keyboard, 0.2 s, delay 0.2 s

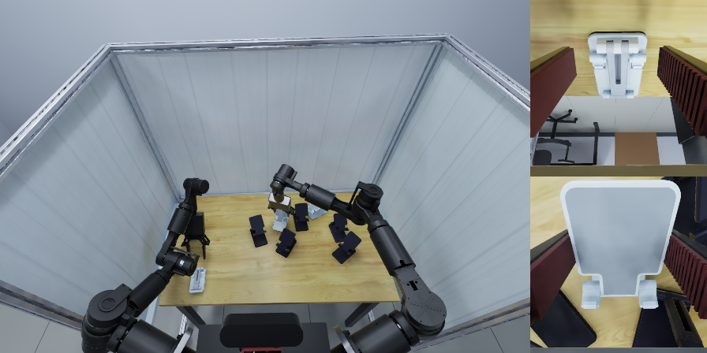R 75 1129 726, 10 95 28, 94 0 -33, 63. L -336 1172 508, 3 81 -59, 100 0 4, 61. Camera 1244, -1 76 65, 100 1 0

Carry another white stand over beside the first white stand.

R> a1 r47 s1 x7
